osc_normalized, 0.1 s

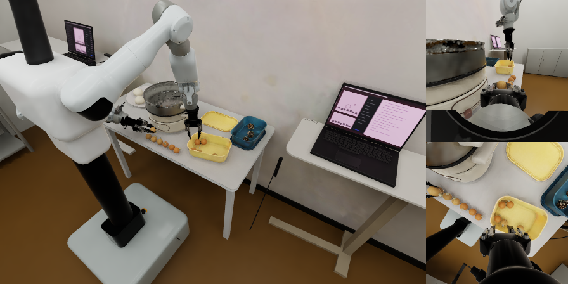R 428 -246 120, -7 -7 -100, 61 -79 1, 44. L 379 31 81, 39 -87 -30, -91 -41 -1, 36. Camera -252 -836 913, 61 42 -68, 57 -82 0

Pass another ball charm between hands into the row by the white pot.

[0.024, -0.077, -0.010, -0.020, 0.010, 0.016, -0.11, -0.015, 0.082, -0.010, -0.002, 0.004, -0.022, 0.47]
